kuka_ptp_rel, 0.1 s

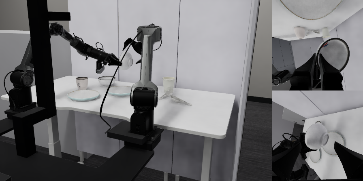R joints 18 123 -110 48 54 -9, 489 -16 227, 34 74 -58, 25 -67 -70, 100. L joints -9 122 -83 -87 58 -50, 460 41 180, 27 -90 -33, 96 21 19, 11. Camera -818 -645 426, 88 40 -27, 42 -91 1

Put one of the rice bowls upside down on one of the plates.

L: PTP_REL {A1 0.00, A2 0.04, A3 -0.11, A4 0.03, A5 0.00, A6 -0.06}
L: GRIP(0.0)
